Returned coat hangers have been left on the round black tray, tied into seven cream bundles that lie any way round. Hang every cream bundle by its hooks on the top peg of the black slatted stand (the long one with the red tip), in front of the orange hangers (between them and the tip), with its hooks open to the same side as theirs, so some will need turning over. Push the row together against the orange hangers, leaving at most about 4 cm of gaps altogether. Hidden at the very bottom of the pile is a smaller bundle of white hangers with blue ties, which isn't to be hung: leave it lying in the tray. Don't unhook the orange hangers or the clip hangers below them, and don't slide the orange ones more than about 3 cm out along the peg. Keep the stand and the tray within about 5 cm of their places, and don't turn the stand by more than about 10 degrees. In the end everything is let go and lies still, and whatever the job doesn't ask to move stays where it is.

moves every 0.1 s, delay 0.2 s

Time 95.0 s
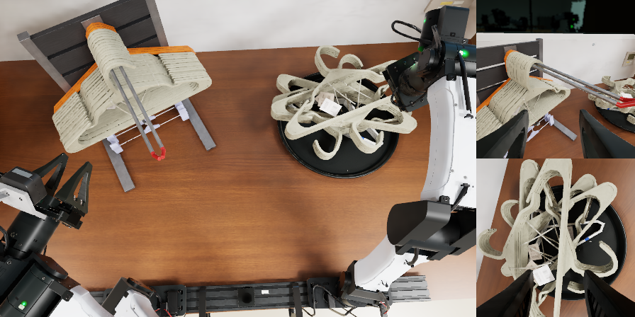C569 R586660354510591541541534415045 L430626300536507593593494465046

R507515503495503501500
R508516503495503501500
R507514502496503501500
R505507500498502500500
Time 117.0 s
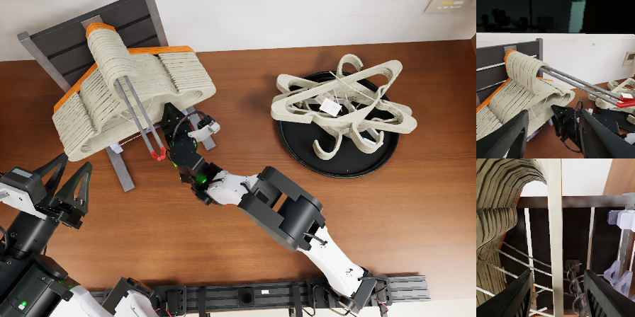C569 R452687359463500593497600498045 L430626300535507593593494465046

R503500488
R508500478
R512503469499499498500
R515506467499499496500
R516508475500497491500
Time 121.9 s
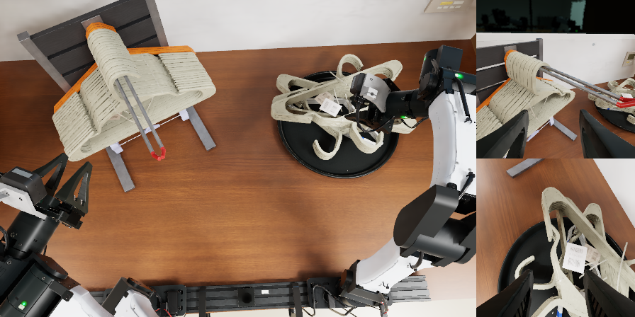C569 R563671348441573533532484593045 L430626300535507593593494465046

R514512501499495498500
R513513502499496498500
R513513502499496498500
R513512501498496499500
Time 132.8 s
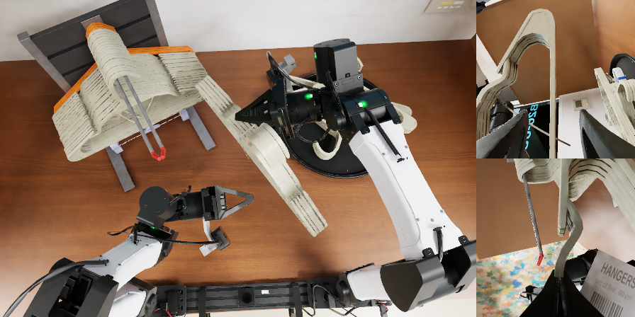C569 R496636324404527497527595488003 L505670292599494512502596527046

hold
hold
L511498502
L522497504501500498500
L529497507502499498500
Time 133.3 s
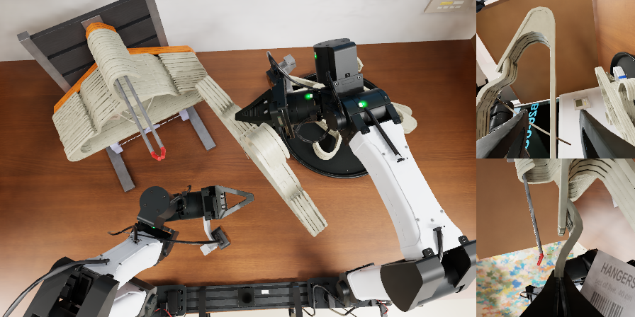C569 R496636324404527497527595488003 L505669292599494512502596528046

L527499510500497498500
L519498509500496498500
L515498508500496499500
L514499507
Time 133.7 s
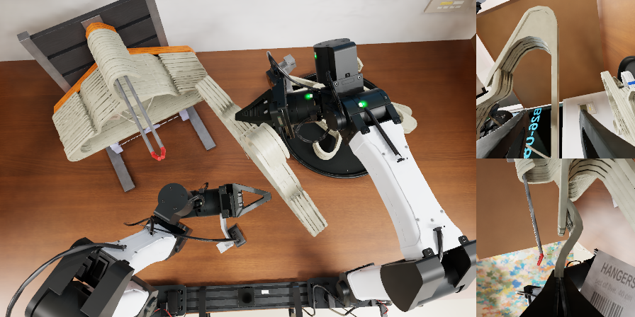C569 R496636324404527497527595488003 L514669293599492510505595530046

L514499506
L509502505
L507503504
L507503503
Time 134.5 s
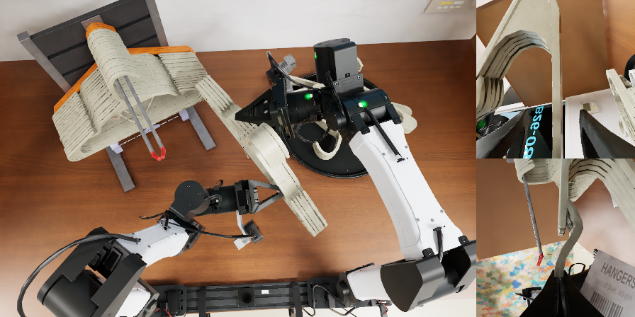C569 R496636324404527497528595489003 L522667295599490512506595531046

L504503502
L501503501
L500504501499500501488
L500504500499500501488
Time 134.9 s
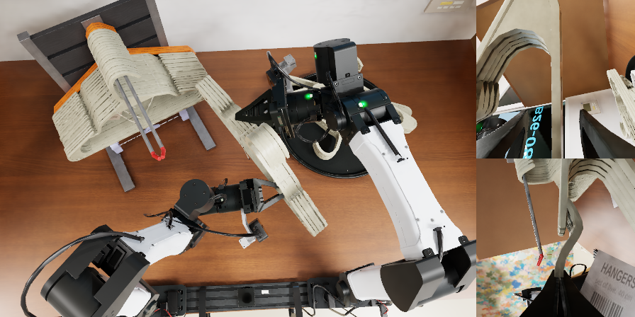C569 R496636324404527497528595489003 L524667296599490513505595531046

L500503500499500501495
L500502500
hold
hold
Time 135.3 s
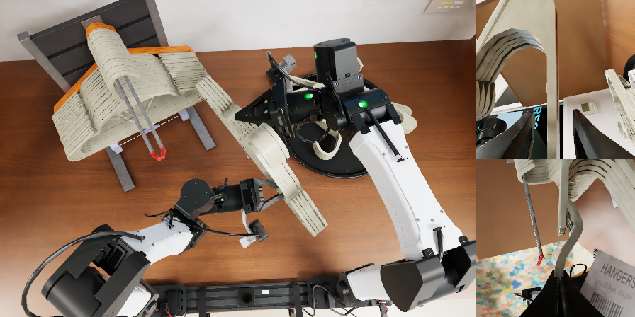C569 R496636324404527497528595489003 L524668296599491513505595530035

L500500500500500500466
L500500500500500500466
L500500500500500500490
hold
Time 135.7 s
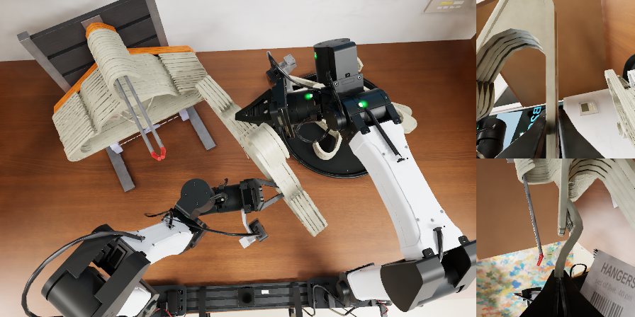C569 R496636324404528498528595489003 L524668296599491513504595530008

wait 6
R500500500499500500531
R500500500500500500531
R500502501500500500519
R501506502 L499498499
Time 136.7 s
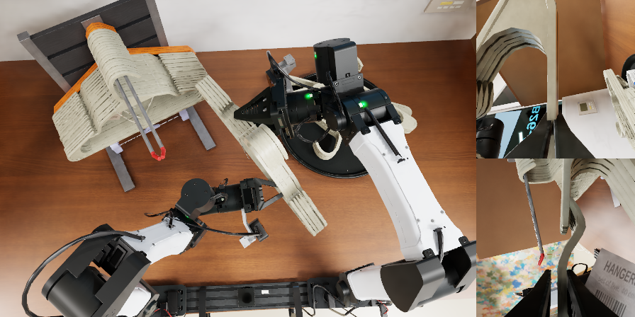C569 R496635324404527497527596488015 L524668296599492513504596529004

R500508503 L499498499
R500508503
R500508503
R501508503
R512504503
R522501503
R532493504503500498500
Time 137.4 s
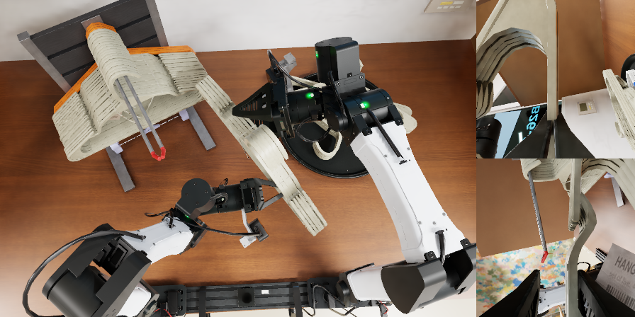C569 R497634323404526497527596489033 L524668296599492513504596529004

R535486505507499499500
R533488507513500496512 L497500500499496499497
R529493510517501492512 L495502500498492499497
R527501513518503486506 L491504501496486498497
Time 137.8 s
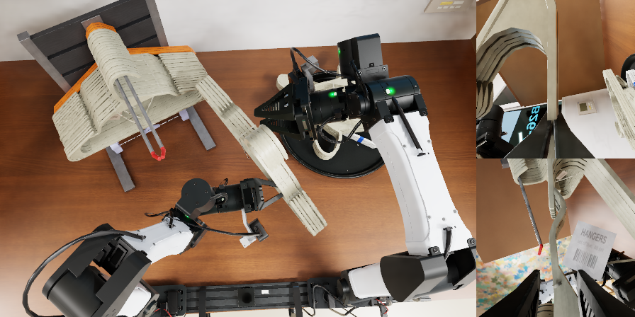C569 R508633322405531498531593480037 L524668296599492513504596529004

R528509517517505481500 L489503504496481497497
R531517520515506478500 L485504508494476497497
R534521522513507476500 L483506511493473497497
R536523524512507475500 L479506513492471496497
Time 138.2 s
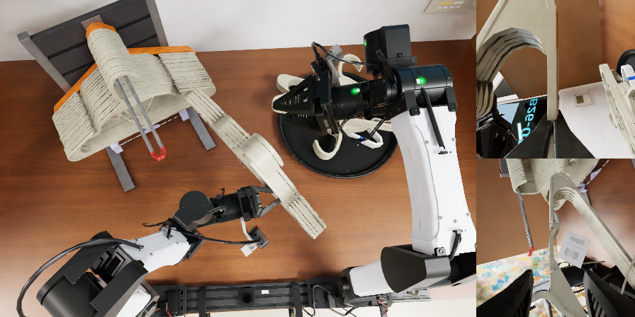C569 R517632325410542508542591493045 L523670294597492524501596528004

R538522524512507475500 L477506515492470496497
R539522524511507475500 L475506515492469496497
R540521523510507474500 L473505515492468496497
R541520524509507474500 L470505514492468495497
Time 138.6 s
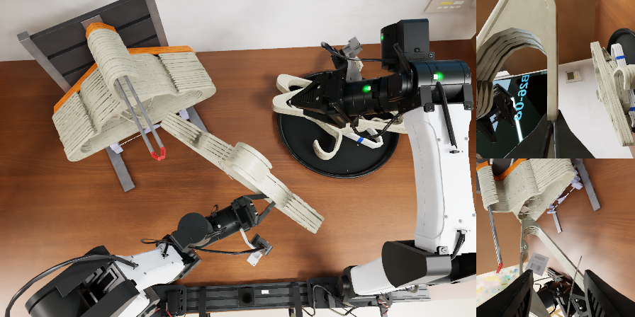C569 R527637331423560521561579499045 L519673294588493546496597522004

R543519525509507474500 L467505514493468495497
R545518526509507473500 L465507513493468496497
R545517526509506473500 L463505512493467496497
R546515526508506473500 L461504511493467495497
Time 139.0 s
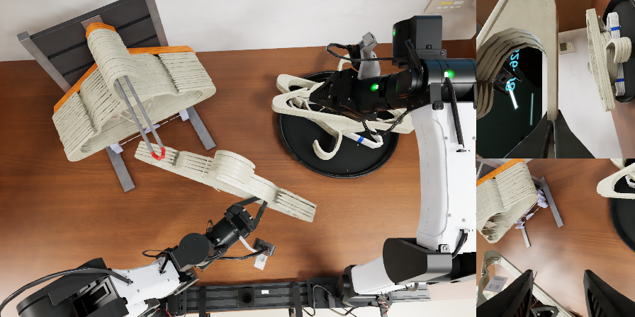C569 R537642336438572531576565501045 L514674294575494565494598517004

R547514526508507473500 L458506510493467496497
R547513527508507473500 L455509510492468496497
R547513525507507473500 L454509508493468496497
R546516522504507474500 L456507507494469496497
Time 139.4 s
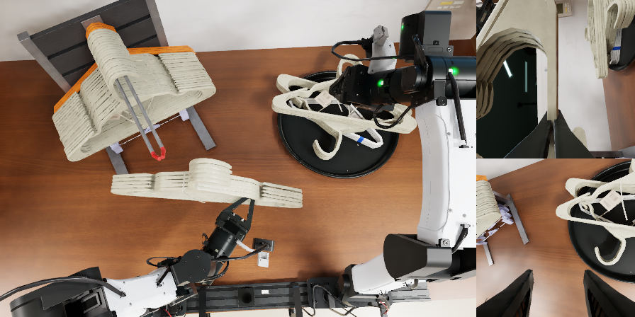C569 R549646343460581542590544501045 L507673295555494584494599511004

R542518518502507476500 L460508506494472497497
R534519514499506481500 L466508505495477498497
R529517511498505484500 L474505506496480497497
R525515510499504486500 L481504506497483497497
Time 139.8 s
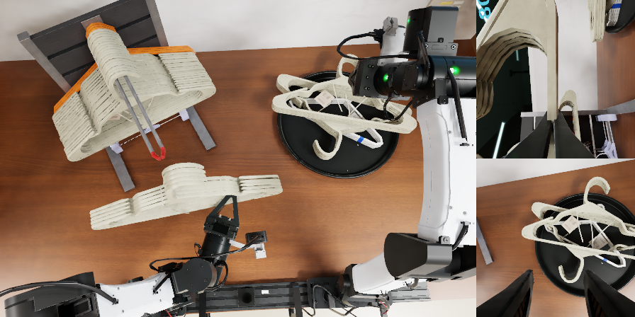C569 R562647351484583554598519499045 L495674297527498596494600504004

R523514509499504488500 L486503505498485497497
R519514506498503490500 L492501505498488498497
R514512504497503493500 L497498507499491497497
R510511502497502495500 L501498509499494497497
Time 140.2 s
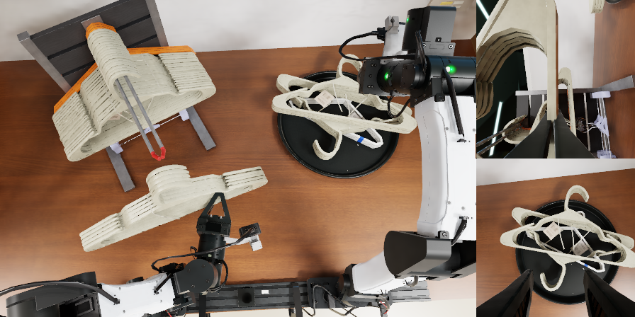C569 R568648354496582556600508496045 L489676299511500599495600501004

R508511502497502497500 L503499510499495498497
R506511502497501497500 L504499512499495498497
R506511502497501498500 L503499512499495498497
R506511502497501498500 L502500509499496499497
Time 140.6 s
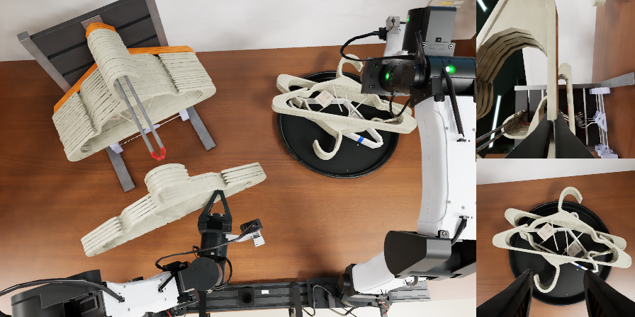C569 R569648355499582557600505495045 L489675300507500600496600500004

R505509502497501498500 L501500506499497499497
R503506501 L501500505
R501502500 L501500505
L501499505500498498497
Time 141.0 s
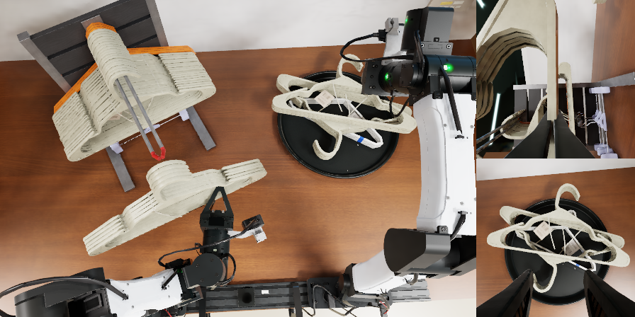C569 R571651355501584555600503494045 L489675301505501600496600499004

L500500504
L500500503
hold
hold
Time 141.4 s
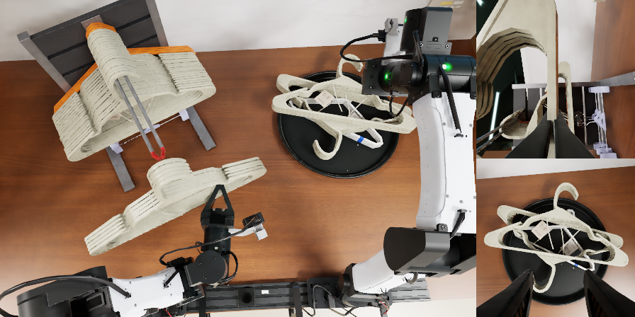C569 R571651355501584554600502494045 L489676303504501600497600499004

hold
hold
L498500502500499500497
L496500504500498500497
L495500506
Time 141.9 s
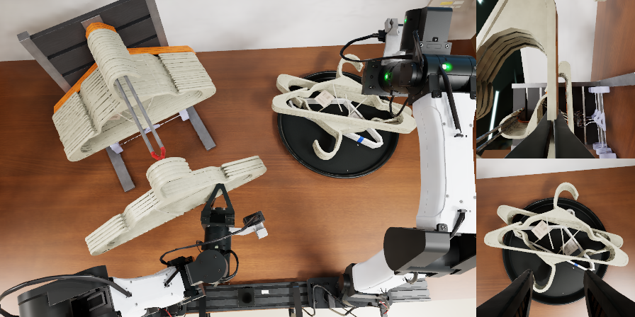C569 R571651355501584554600502494045 L489675303503501600497600499004

L495500506500498500497
L496499506
L498499506499499500497
L499499507
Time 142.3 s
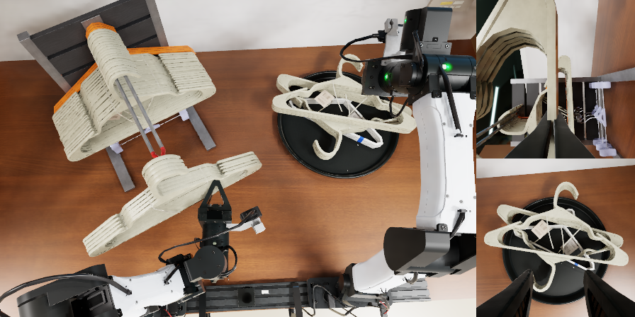C569 R571651355501584554600502494045 L487675305499501600497600499004

L499498507
L499497507501502498497
L500497506501503499497
L500497506501503499497
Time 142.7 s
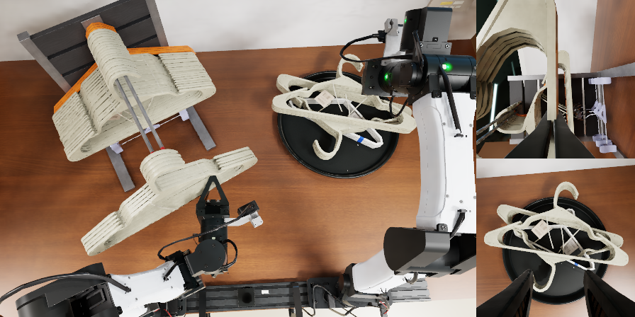C569 R571651355501584554600502494045 L485676308496502600496600498004

L500498506500504500497
L501498506500504500497
L501498506500504500497
L501497506501504499497
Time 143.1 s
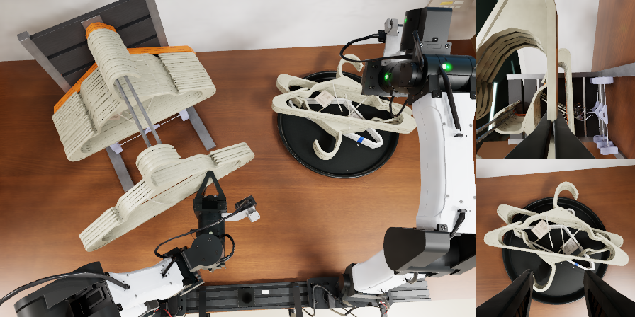C569 R571651355501584554600502494045 L483676310495502600497600498004

L500497507501503499497
L500497507501503499497
L501498506500503499497
L502498506500504500497
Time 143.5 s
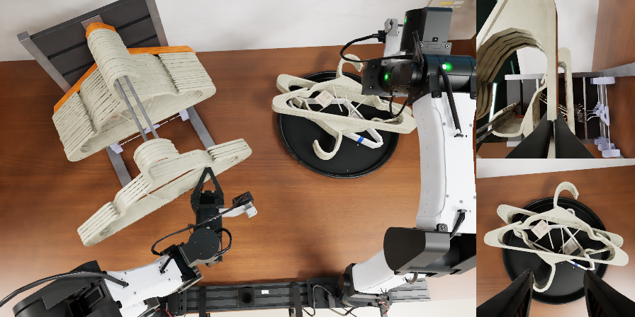C569 R571651355501584554600502494045 L482676313495502600497600498004

L502497507501504500497
L501497507501504499497
L502497507501504499497
L502498507500504500497
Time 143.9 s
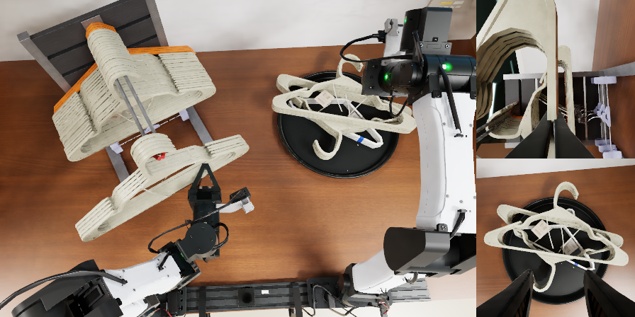C569 R571651355501584554600502494045 L480676315495502600497600498004

L502498507500503500497
L504498504500503500497
L505498502500503500497
L505499501500503500497
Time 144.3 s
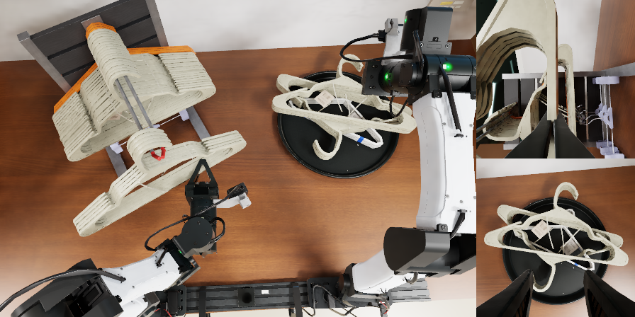C569 R571651355501584554600502494045 L479676318495502600498600498004

L505499500500503500497
L504500500
L504499500
L503500500
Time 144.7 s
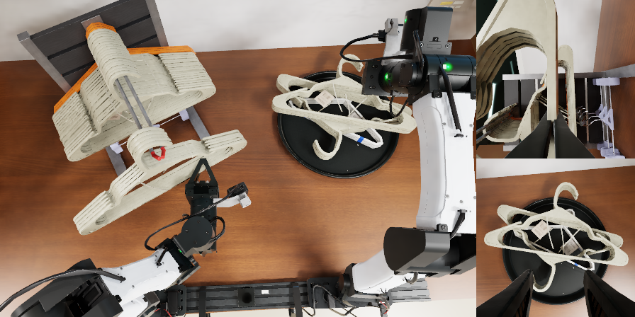C569 R571651355501584554600502494045 L479675318496502600498600498004

L502499500
hold
hold
hold
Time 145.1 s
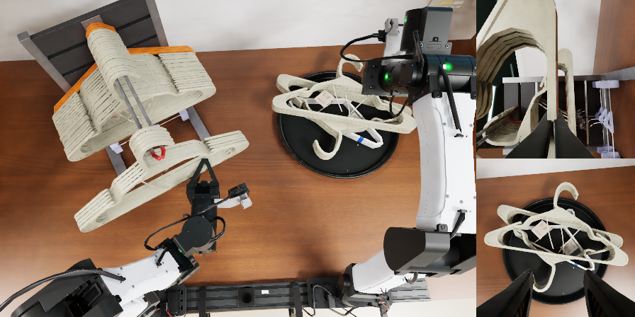C569 R571651355501584554600502494045 L480676318498502600498600497004

hold
R502503500500496499500 L494499510
R503505500500491498500 L489500520
R506509500499486495500 L486504530
R506513500499482494500 L489510534
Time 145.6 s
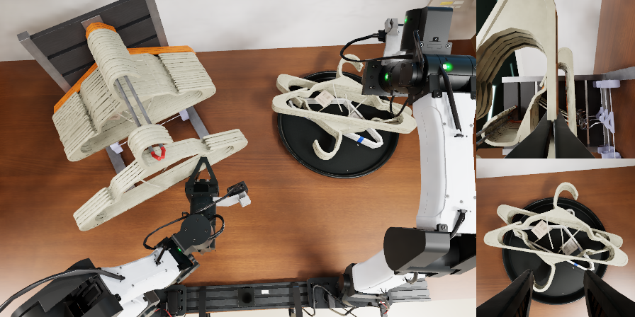C569 R571651355501584554600502495045 L479675320497502600498600498004

R503514499498483495500 L495510527500504501497
R502516498498481495500 L496511527500505501497
R502516498499480495500 L494511531500505500497
R502517497498480495500 L493512531499504501497
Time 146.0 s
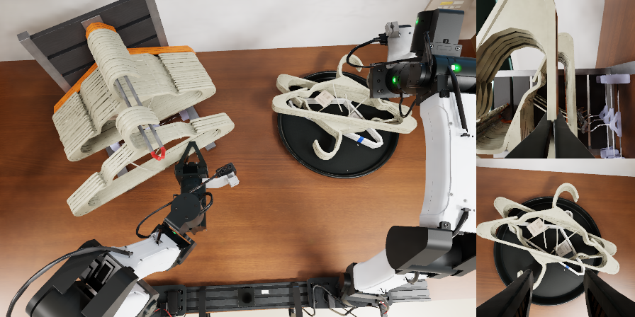C569 R574652355499584554600497506045 L472677329494502600498600498004

R502517497499478494500 L494513531499505501497
R502518497499475493500 L493512532500505500497
R501517497499480495500 L496510523500505500497
R501518497499478495500 L498512518500504500497
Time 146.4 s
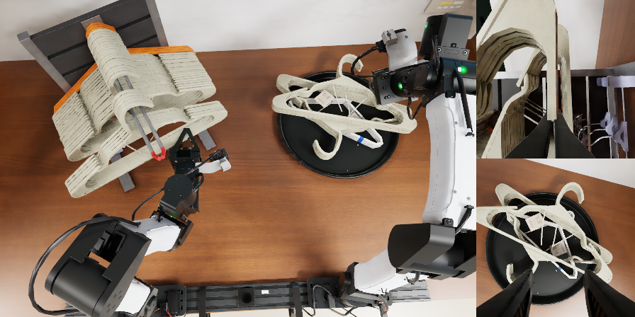C569 R576655355495584553597492523045 L468681340494503600498600497004

R502521498499476494500 L500513517501504500497
R505525497499473493500 L497515519
R505528497499471493500 L496516517
R504532498498470493500 L496510514
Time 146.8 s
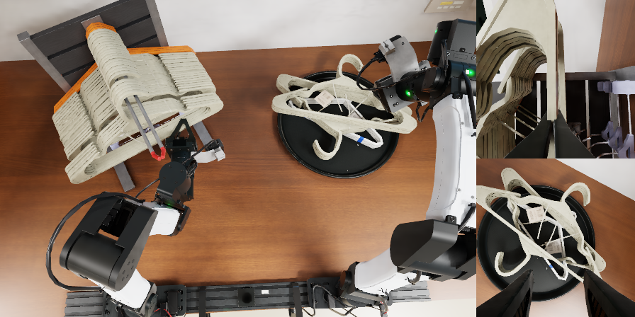C569 R579658354489585552588484544045 L465685349496502600499600498004

R503532498498469493500 L496505513
R503532497499468493500 L498503508
R503532494499469493500 L500504504
R503533492498469493500 L501505501
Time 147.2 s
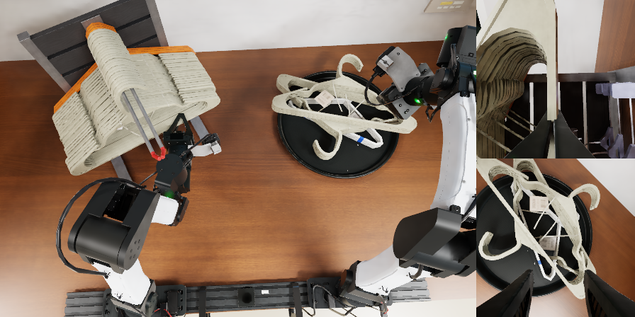C569 R583664353484586549572477565045 L463687354498502600499600498004

R501532492498470494500 L500505500
R499527494498477496500 L499506500
R499524495499480497500 L499506500
R499523494498482498500 L499505500
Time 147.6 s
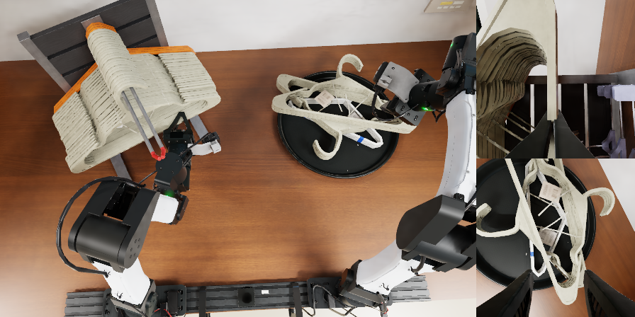C569 R586670352480588544550471582045 L463687354498502600499600498004

R500524494497484499500 L500504500
R499523494497486500500 L500504499
R498521495498486500500 L500504499
R499519495498487500500 L500504499
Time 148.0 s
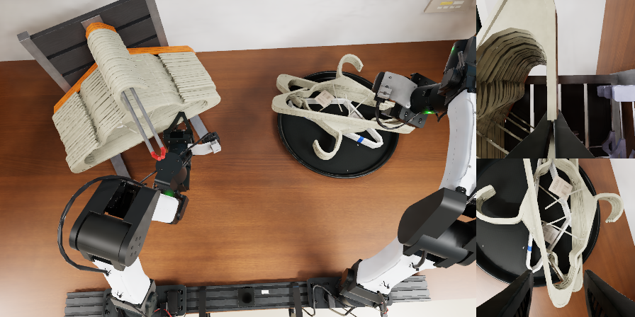C569 R587673351478588541535468588045 L463687355499502600499600498004

R499521495498487500500 L499504499
R498518495498490501500 L500504499
R497515496498493502500 L500504499
R496513496497496503500 L500504499
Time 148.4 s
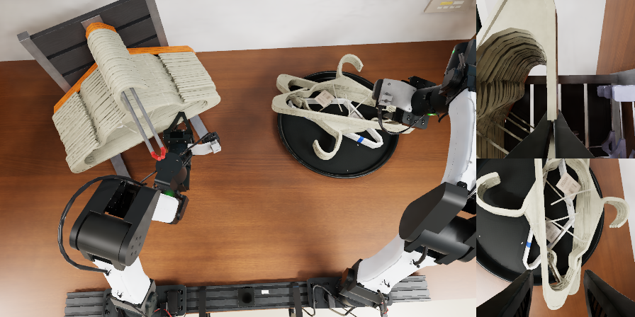C569 R588676351476589539524466591045 L463687355498501600499600499004

R496513496497497503500 L500503499
R496513496497498504500 L500503499
R496513497497498504500 L500503499
R496512497497499503500 L500503499
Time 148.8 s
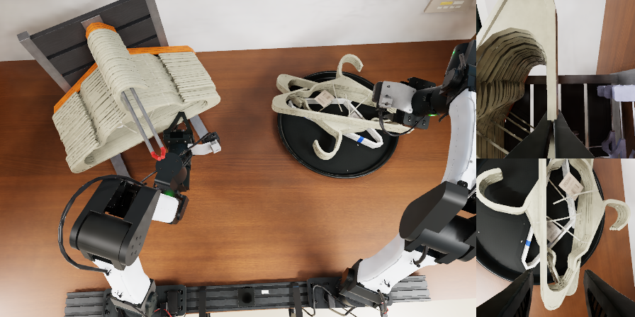C569 R588676351476589539520466592045 L463687355498501600499600499004

R497509497498499502500 L500503499
R498504498 L500503499
L500503499
L500503499
